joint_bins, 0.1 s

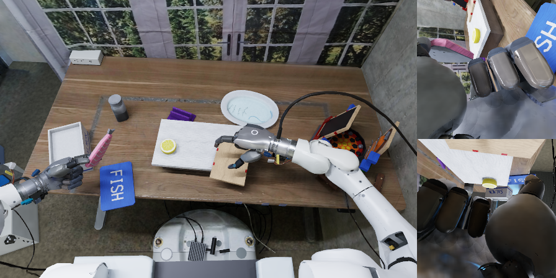R joints -58 -61 -15 -109 -24 44 12, 401 -77 185, -2 55 -83, -80 -51 -31, 70, tips -66 -119 237, -66 -204 237, -25 -143 134, -4 -144 128, 9 -151 122. L joints 91 46 -34 -97 -43 24 -58, 368 356 199, -5 -99 10, 48 -11 -87, 63, tips -91 122 225, -92 197 225, -40 140 131, -21 144 128, -4 149 121. Camera -2 -2 986, 50 -2 -86, -1 -100 1

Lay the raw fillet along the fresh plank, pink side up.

140 133 121 130 120 135 131 195 128 128 128 128 128 128 128 128 128 128 128 128 128 128 128 127 130 133 128 119 137 130 163 128 128 128 128 128 128 128 128 128 128 128 128 128 128 128
